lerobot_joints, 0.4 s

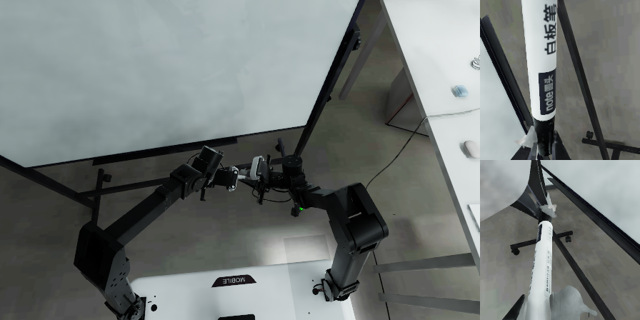R joints 14 110 44 40 -54 -22, 364 -60 63, 29 91 -28, 95 -31 -1, 15. L joints -38 110 84 -36 -15 72, 394 54 72, 48 -6 -87, -84 25 -48, 13. Camera 41 -33 865, 44 -3 -90, -9 -100 -2
{"right_j1.pos": 14.3, "right_j2.pos": 110.1, "right_j3.pos": 44.1, "right_j4.pos": 39.8, "right_j5.pos": -53.6, "right_j6.pos": -21.7, "right_grip.pos": 17, "left_j1.pos": -37.5, "left_j2.pos": 110.2, "left_j3.pos": 83.9, "left_j4.pos": -36.5, "left_j5.pos": -15.3, "left_j6.pos": 72.1, "left_grip.pos": 15}

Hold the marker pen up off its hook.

{"right_j1.pos": 14.1, "right_j2.pos": 110.2, "right_j3.pos": 43.6, "right_j4.pos": 41.3, "right_j5.pos": -53.9, "right_j6.pos": -20.9, "right_grip.pos": 51, "left_j1.pos": -36.3, "left_j2.pos": 108.9, "left_j3.pos": 82.3, "left_j4.pos": -34.6, "left_j5.pos": -10.8, "left_j6.pos": 73.7, "left_grip.pos": 0}
